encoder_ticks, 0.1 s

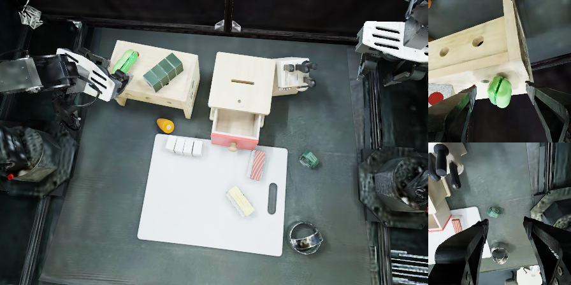R joints -46 -20 16 1 94 54, 172 -290 250, -1 0 -100, -17 -99 1, 41. L joints 31 -30 52 27 38 132, 205 247 143, 49 -28 -82, 48 88 -2, 60. Camera -104 -3 728, 25 2 -97, 8 -100 0
1525,1819,2233,2054,3113,2665,41,2405,1712,2639,2351,2481,3550,60

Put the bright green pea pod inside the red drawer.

1525,1819,2233,2054,3113,2665,42,2406,1732,2640,2356,2479,3548,61
